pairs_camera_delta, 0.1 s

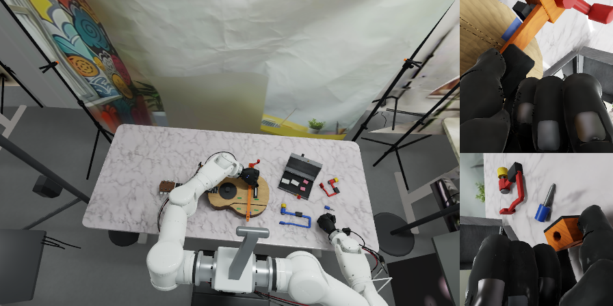R 541 363 1391, 39 17 90, 60 69 -39, 28, tips 18 -133 209, 30 -157 194, 12 -122 113, 25 -126 115, 25 -115 98. L 119 151 1446, -2 36 93, 99 11 -2, 15, tips -9 153 187, 1 165 190, -9 130 109, -4 126 98, 9 126 85. Camera 1416, 0 -50 -87

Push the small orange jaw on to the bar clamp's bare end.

R: position x=+0 y=+0 z=+0 rotation rx=+0.0 ry=+0.3 rz=+0.1 grip=-28 | L: position x=+0 y=+0 z=+0 grip=-15 thumb thumb_x=+0 thumb_y=+0 thumb_z=+0 index index_x=+0 index_y=+0 index_z=+0
